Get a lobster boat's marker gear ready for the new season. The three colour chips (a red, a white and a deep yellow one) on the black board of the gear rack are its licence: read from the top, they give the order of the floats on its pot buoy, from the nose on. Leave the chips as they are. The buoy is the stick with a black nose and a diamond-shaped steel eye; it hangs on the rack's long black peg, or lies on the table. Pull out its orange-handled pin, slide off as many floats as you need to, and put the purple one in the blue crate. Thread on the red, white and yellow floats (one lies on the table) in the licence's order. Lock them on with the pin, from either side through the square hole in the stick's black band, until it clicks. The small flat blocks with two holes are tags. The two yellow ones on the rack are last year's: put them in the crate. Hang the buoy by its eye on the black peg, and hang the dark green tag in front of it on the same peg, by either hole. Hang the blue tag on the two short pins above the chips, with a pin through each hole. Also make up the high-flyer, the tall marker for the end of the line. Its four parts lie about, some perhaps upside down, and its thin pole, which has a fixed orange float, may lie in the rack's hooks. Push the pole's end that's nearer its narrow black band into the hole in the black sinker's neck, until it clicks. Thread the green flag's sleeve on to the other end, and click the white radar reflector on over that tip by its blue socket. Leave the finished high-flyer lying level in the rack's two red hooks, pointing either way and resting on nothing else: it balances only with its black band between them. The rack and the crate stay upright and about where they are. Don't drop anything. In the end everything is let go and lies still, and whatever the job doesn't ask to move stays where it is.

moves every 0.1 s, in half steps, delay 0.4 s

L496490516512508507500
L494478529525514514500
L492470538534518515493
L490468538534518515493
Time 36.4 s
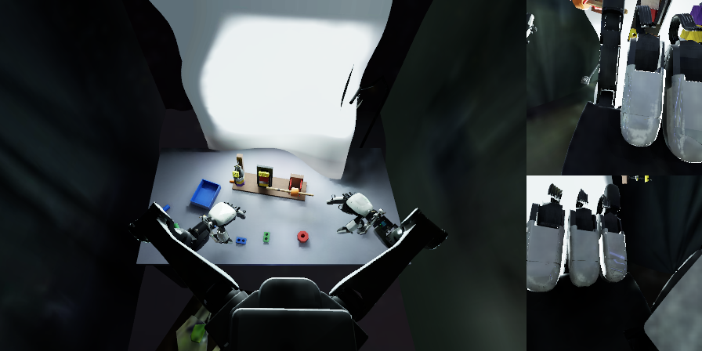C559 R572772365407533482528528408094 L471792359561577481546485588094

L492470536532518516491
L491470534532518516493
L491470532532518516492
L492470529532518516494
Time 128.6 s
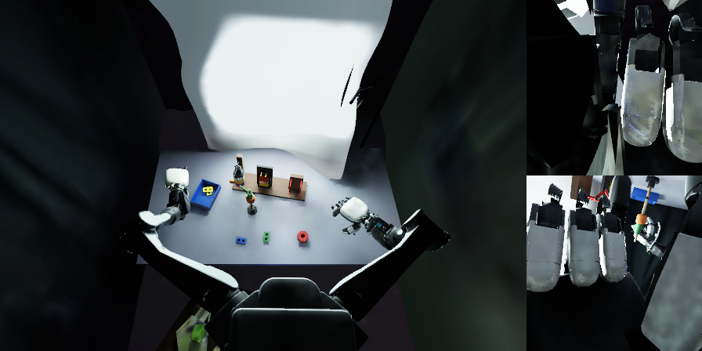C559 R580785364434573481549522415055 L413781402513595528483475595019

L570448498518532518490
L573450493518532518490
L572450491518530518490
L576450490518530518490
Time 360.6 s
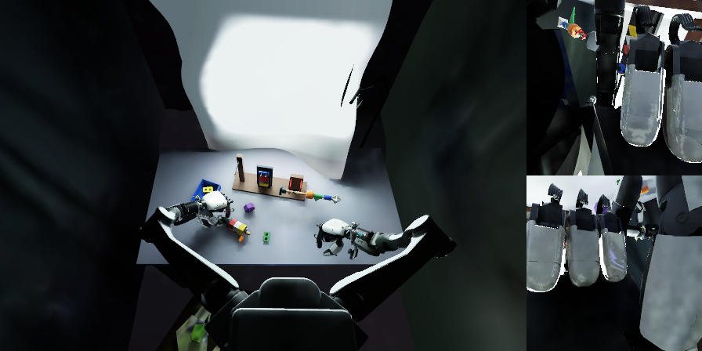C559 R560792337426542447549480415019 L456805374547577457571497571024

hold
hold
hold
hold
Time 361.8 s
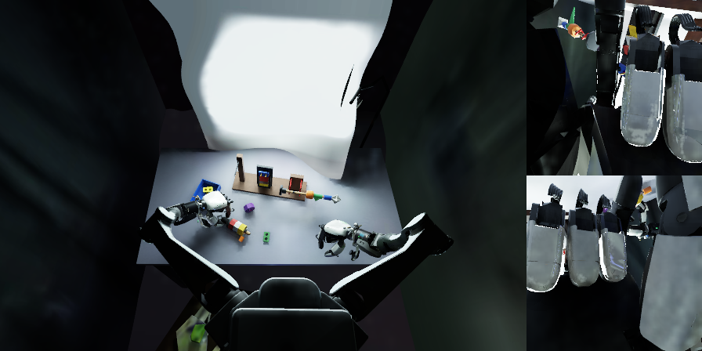C559 R562793336424540448547479414019 L456805374547577457571497571030

L500498500500500500505
L501500502500500500505
hold
hold
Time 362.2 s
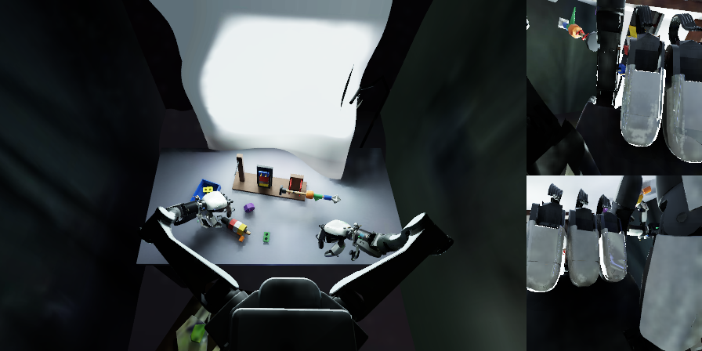C559 R562793336424540448547479414019 L456805374547577457571497571040

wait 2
L489478512
L476458524
L474450533502492508500
L477448534506484515500
L490460517504484513500
L499476502501488512500
L503486497500488513500
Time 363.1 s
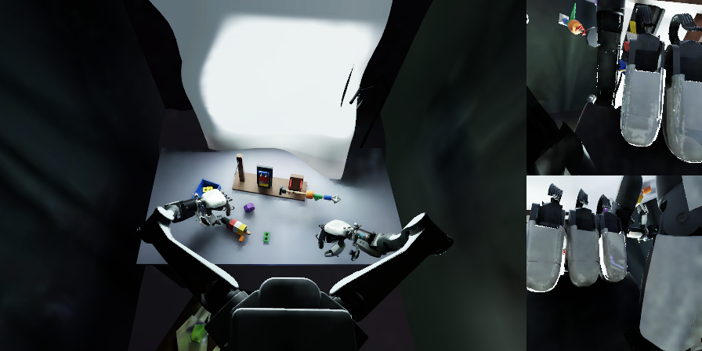C559 R562793336424540448547479414019 L455801376547577456571498571041

L507488494498486513500
L507490494496488509505
L501492498498490507505
L499494502498490507505
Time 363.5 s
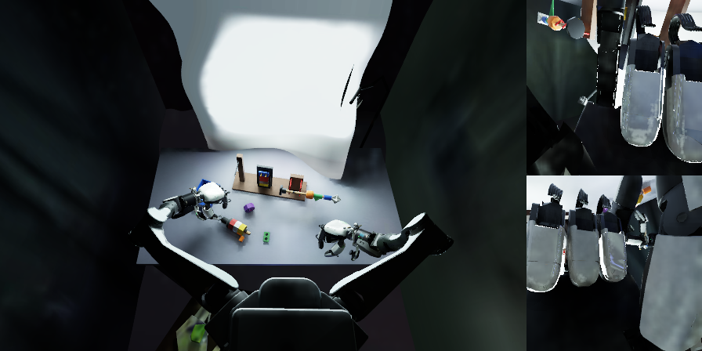C559 R562793336424540448547479414019 L453795380543582462564502577041

L497494505498488507500
L497496505500488506500
L497498503497490505500
L498502501495492504500
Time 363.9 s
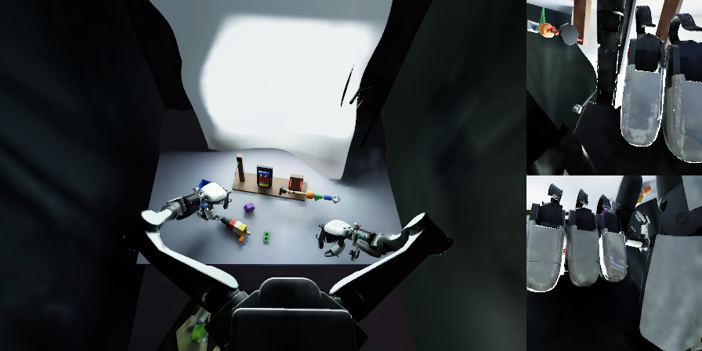C559 R562793336424540448547479414019 L454794379540584464558507581042

L498504501497494505500
L501512496495496506500
L505514490493498506500
L505516490493500506500
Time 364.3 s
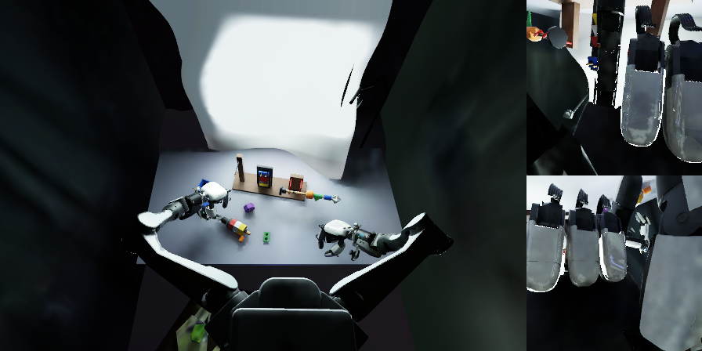C559 R562793336424540448547479414019 L453793380540585465551511585042

L509516489495500506500
L510516491495500506500
L510514491493500504500
L508514491495500504500
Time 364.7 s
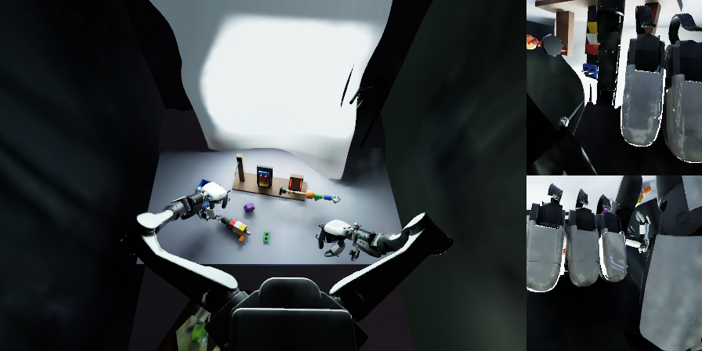C559 R562793336424540448547479414019 L453795379537586464548515586042

L505510494
L505504494
L503502497
hold
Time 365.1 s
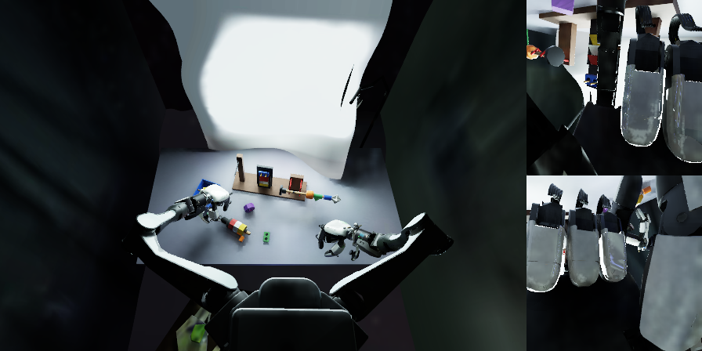C559 R562793336424540448547479414019 L454798378534586461548520586042

hold
hold
L504512493
L507520490
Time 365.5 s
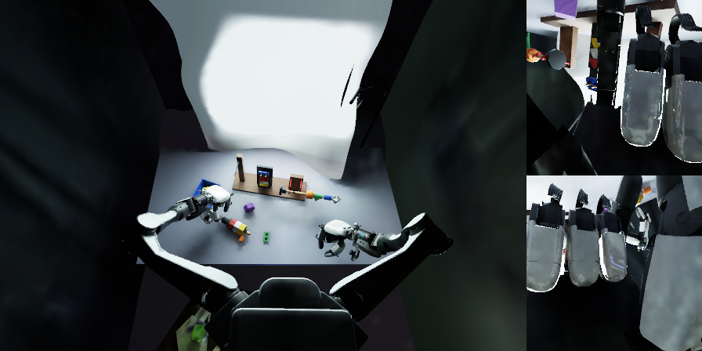C559 R562793336424540448547479414019 L454798377533586461548521585042

L512522484
L513518486
L511516488499498498500
L508514491
L508508491
L508508493
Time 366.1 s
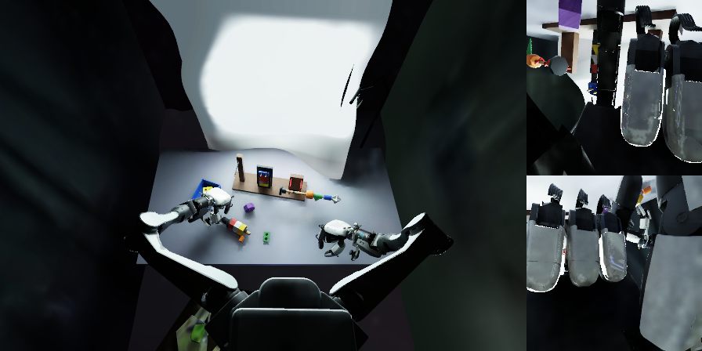C559 R562793336424540448547479414019 L455802376532586461547521586042

L507512494
L507510494
L505506494499498498465
L501502498499498498465
